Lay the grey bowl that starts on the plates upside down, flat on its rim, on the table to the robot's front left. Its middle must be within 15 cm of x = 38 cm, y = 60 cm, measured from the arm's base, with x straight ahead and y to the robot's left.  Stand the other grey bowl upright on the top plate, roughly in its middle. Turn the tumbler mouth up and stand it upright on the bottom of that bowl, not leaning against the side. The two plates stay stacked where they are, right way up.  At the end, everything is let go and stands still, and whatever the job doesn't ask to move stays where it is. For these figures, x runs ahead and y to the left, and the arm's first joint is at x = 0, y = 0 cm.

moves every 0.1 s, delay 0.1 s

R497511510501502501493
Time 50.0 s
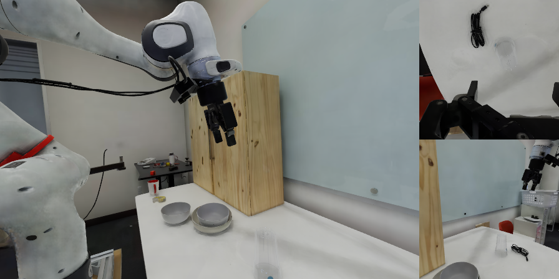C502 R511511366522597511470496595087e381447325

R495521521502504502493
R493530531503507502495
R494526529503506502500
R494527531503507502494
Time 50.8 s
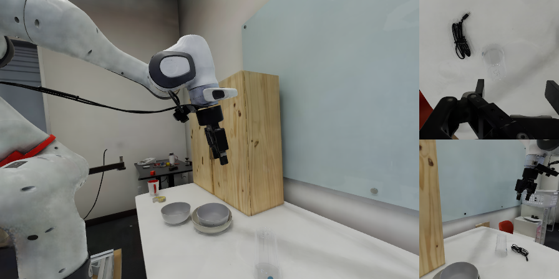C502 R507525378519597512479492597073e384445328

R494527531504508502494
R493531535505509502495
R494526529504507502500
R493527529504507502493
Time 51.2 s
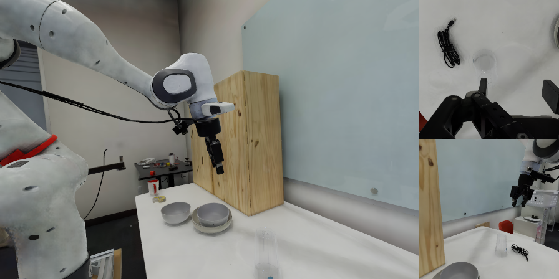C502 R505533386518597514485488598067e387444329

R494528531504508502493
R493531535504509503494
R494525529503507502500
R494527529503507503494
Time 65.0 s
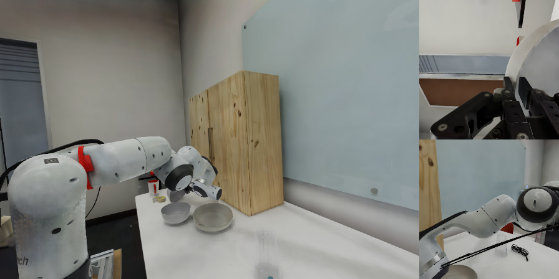C502 R443587546423494563495600503016e459529406

R522518471494497493494
R517517471494496492500
R516517471492496490506
R518521470490496488506
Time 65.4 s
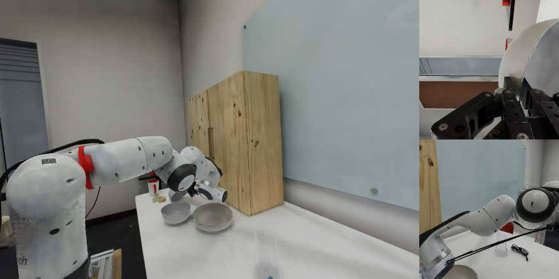C502 R450592541423499564499600500013e462528404

R516518472489497487527
R514509477489498487523
R510509480488498487535
R506507483489498487525
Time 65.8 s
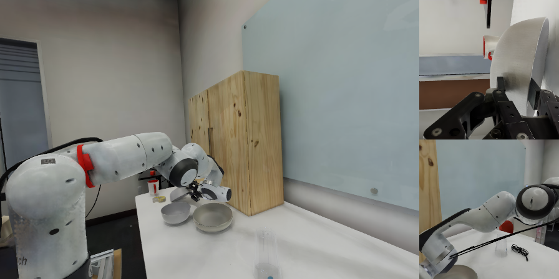C502 R456600536423513563510599492034e463525403

R502509486489498487531
R499512488488498486522
R496514490489498488524
R495514491489498489515
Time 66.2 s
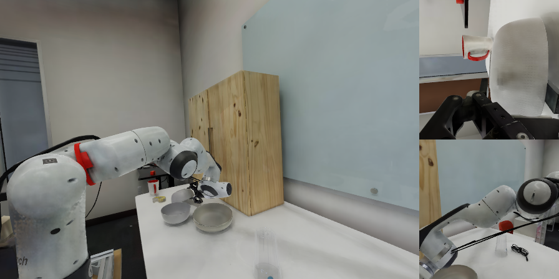C502 R458604535426526561521596484065e463520404

R496512491491498491514
R497511491492498492505
R500507490494499495500
R502504489496499497500
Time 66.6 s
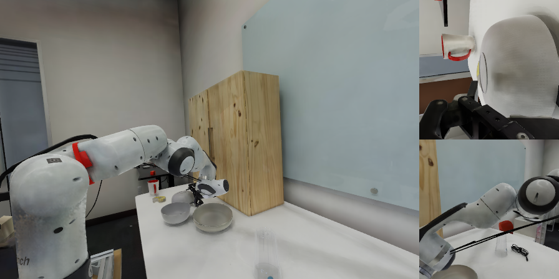C502 R456610535428538558530593477086e460519406

R508499485497499498500
R513497482
R517495478
R519492476
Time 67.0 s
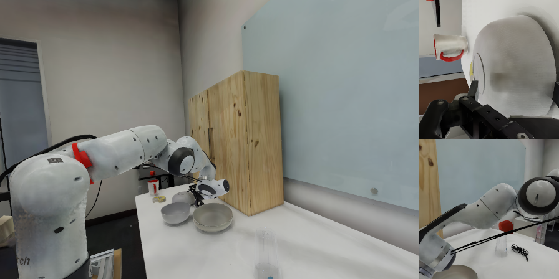C502 R458613534429541558532591474086e459519406

R519490474
R518490472
R515473471495496496482
R513456470492496491482
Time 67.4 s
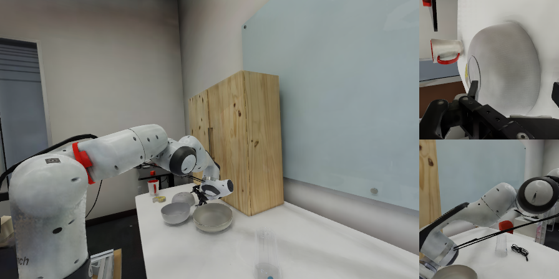C502 R466613530432543559533590472084e462517404

R509444472489496489467
R507440473488497488477
R504452474488498489485
R501466474490498491495
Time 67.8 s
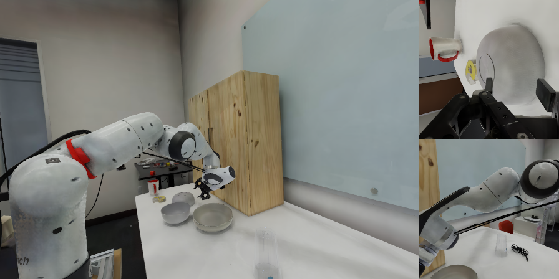C502 R471600528435553554542585468052e461505403

R497484475492499494500
R497495477494499497500e492473494
R496501479495499498500
R497502482497499499500
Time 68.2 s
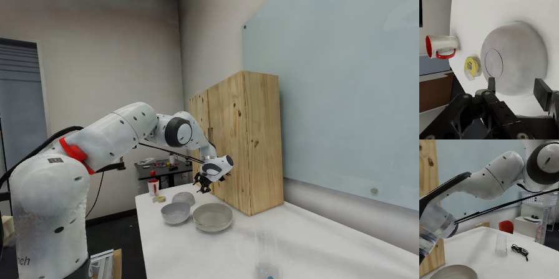C502 R471593526438559551547580464050e458496402

R496498486
R496495487
R497495488
R496497490
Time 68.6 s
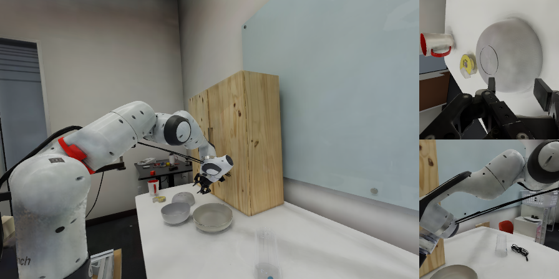C502 R471594524439562549549579462050e457494402

R496500493
R497502496
R499503499
R500502501
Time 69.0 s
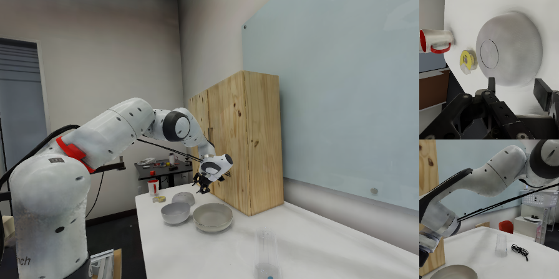C502 R471593521438562548549578461050e457491401

R501500502
R501500503
R500500503
R500500503
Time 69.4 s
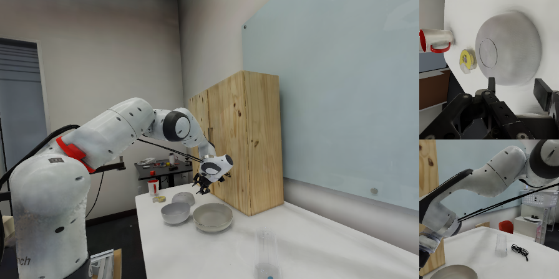C502 R471594521438562548549579462050e457491401

R500500503
R500500503
R500500503
R501500503
R501501502
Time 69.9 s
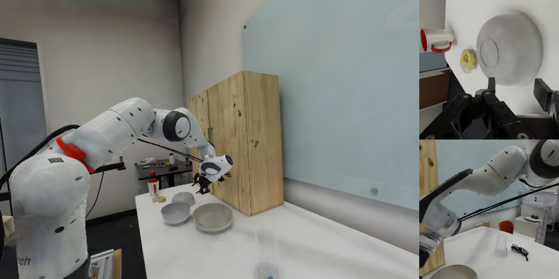C502 R470594521438561549549579462050e457491401

R501501502
R501501502
R501501502
R501502502
R501502502
R500502501
hold
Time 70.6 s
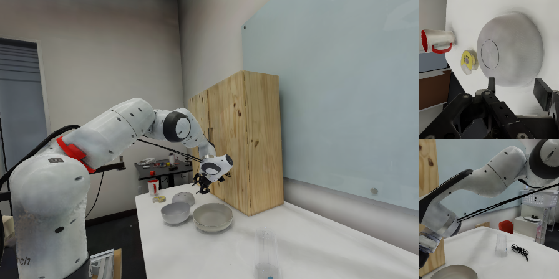C502 R471594521438561549548579462050e458492401

hold
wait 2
R499497497499494496500
R497496495500487493500
R495494492500480490500
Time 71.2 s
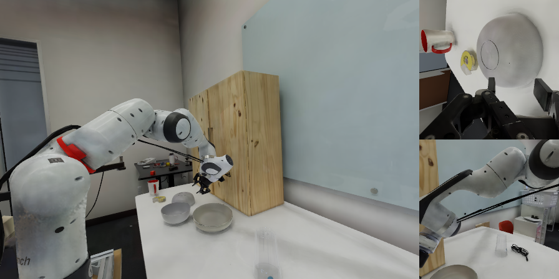C502 R471594522438562548550579464050e458492401

R493494491499476489500
R493495490499475488494
R494497489498474487494
R495498488498474487493
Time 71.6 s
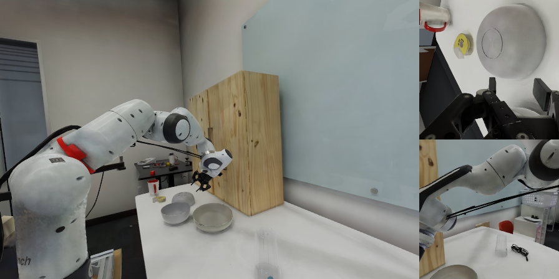C502 R469591520436568537564573477046e457493402

R496498487498474487500
R497498487498474487500
R497497486498474487500
R498497486498474486500
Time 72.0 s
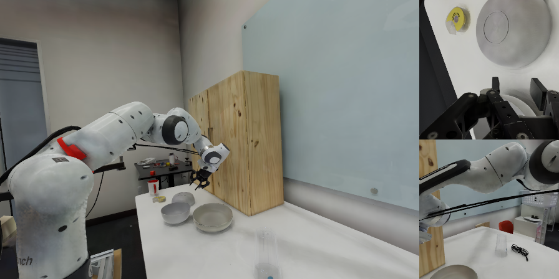C502 R467589519438575523576564494041e454495405

R498497486498474486500
R498496486497474486494
R498496486497474486494
R499495486497474486493
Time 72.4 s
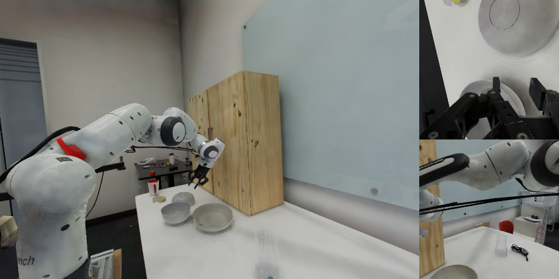C502 R466588517444582511583555512040e452496407

R499495485497474486500
R500495485497475486500
R500494485497475486500
R500493483497475486500
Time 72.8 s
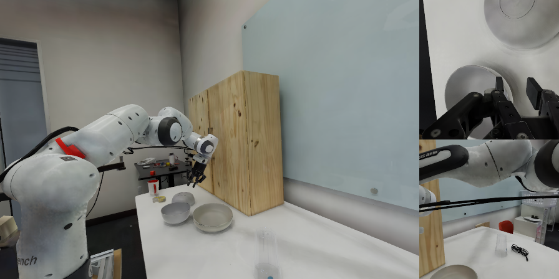C502 R465586515455589499584542535033e447496409

R500491482497475486500
R498500477496475487495
R496509473496476487495
R495516470496480489500
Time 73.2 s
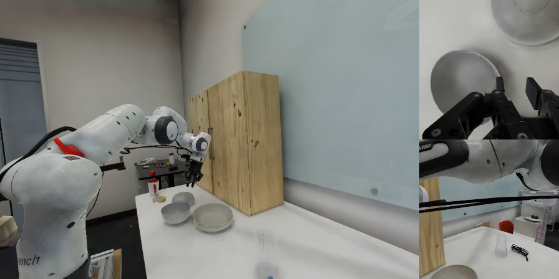C502 R463587514468594491577532555030e443495411

R497519471497485491500
R499516473497489492500
R501511475497492494500
R502507477498493494500
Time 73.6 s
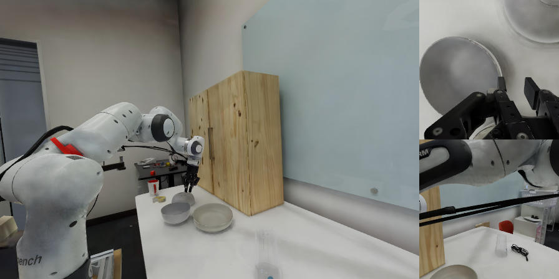C502 R461594511476596486571527565028e439493411

R503503479498494495500
R503502480498495495500
R503501480498495495500
R502501481498495495500
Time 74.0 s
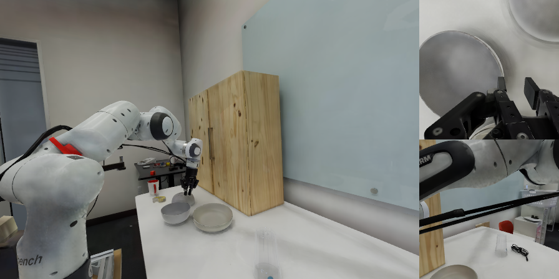C502 R460598509479597485568525568028e438491411

R502501481497496495500
R503499482497497496500
R504496484497497496500
R505494485498498497500
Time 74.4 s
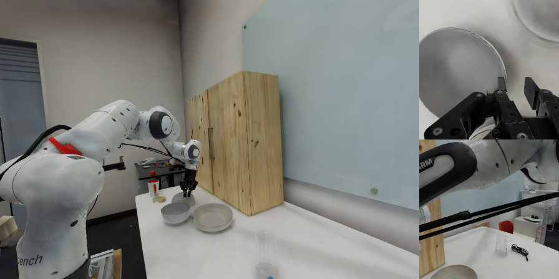C502 R459600508481597485567524570028e437491411

R505493486498498497500
R505493486498498497500
R505493486498498497500
R503494487498499497500
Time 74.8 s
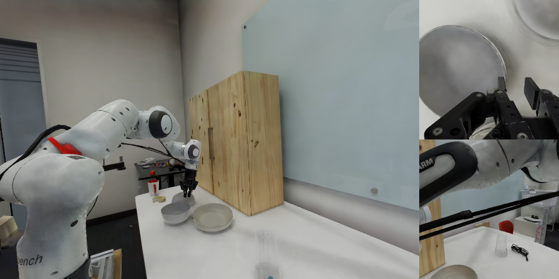C502 R460599507482597484567524570028e437490411

R501497490
R499500493
R499502497
R500503499
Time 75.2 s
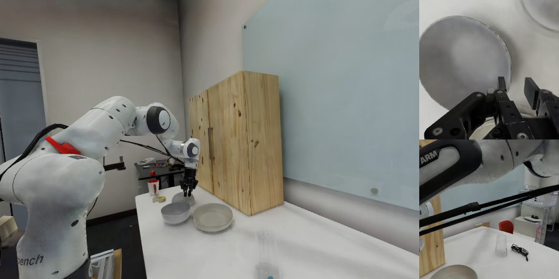C502 R460598504484597483567523571028e436486410

R501502501
R501501502
R501501503
R500500503
R500500503
R500500503
R500500503
R500500503
R500501503
R500501502
R500501502
R500502501
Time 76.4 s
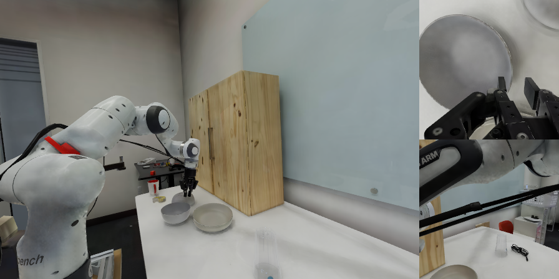C502 R461598504485597483567523571028e436486410

R500502501
R499502501
R499502500
hold
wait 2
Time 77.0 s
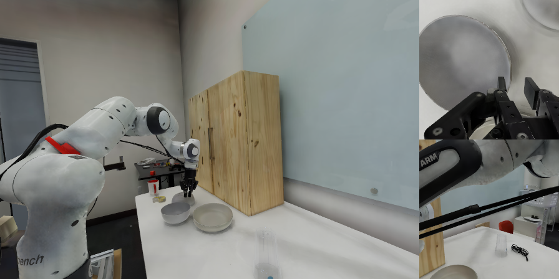C502 R461599504485597483567523571028e436487410

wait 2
R498512497
R496525494
R495536492
R495544491
R495541491
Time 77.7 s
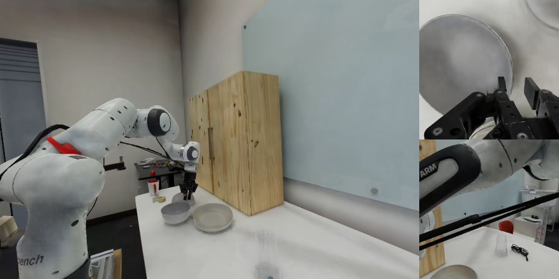C502 R460604503484597482567524570028e436489411

R495534492
R496520495502499500472
R498509497502499500472
R499501498502499500475
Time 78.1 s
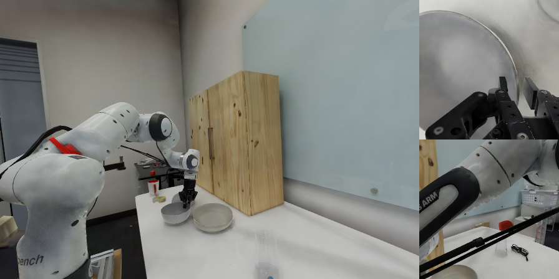C502 R459615501484597481567525570020e437493412

R499498498502499500485
R499498498502499500494
R499498498
R499498497
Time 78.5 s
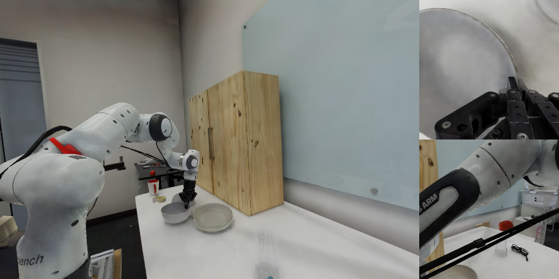C502 R459615502484597482567524570004e437493412

R499498496
R499498496
R499498497
R499498498
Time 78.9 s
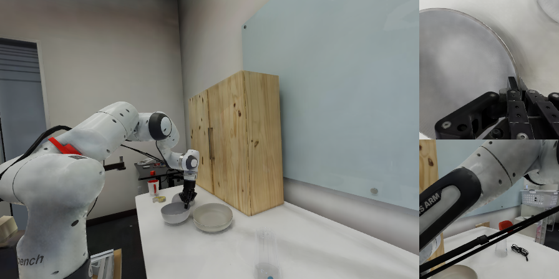C502 R459615501485597483567523571004e436492412

hold
R500475501500497500496
R500453501500494500496
R501436499500490500496
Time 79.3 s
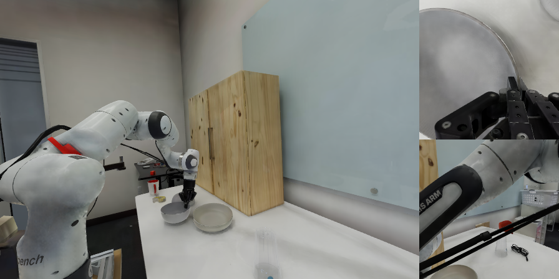C502 R459613501485597483566522572004e436490411

R501428495499487500496
R505437490498484499496
R509451486498482498496
R515472482497478498496
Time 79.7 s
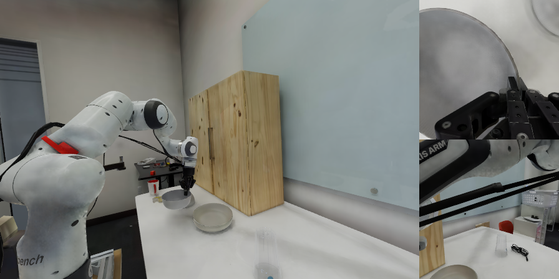C502 R459595503486598485558520579004e435482407

R520487480497476498496
R524496480497474498496
R526499480498474498496
R526499482499474498496
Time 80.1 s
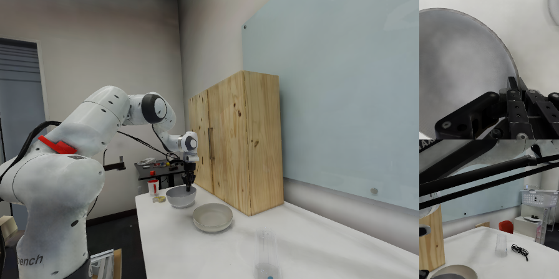C502 R465588498493598482535519592004e435476404

R526497484500473498496
R526496486501473498496
R526496487501473498496
R527496487501473497496
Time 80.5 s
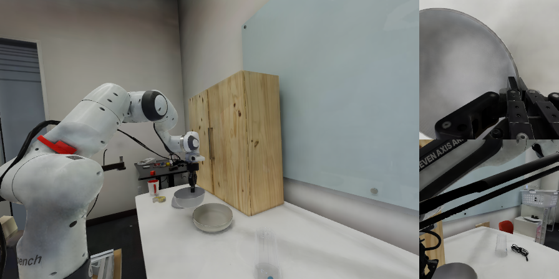C502 R472588494499598481509519598004e436474402

R527496487501473497496
R527496487501473497496
R526496487502473498496
R525501488502473498496
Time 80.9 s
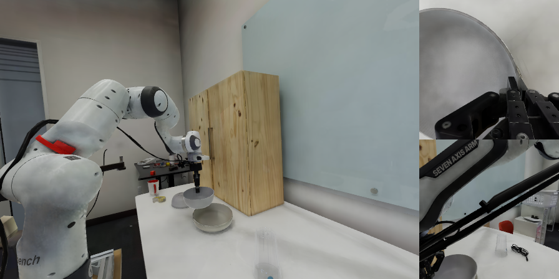C502 R478587491505598483485517597004e438471399

R524505488501474497496
R519520491501476497496
R514531494501479497496
R509531497501485498496
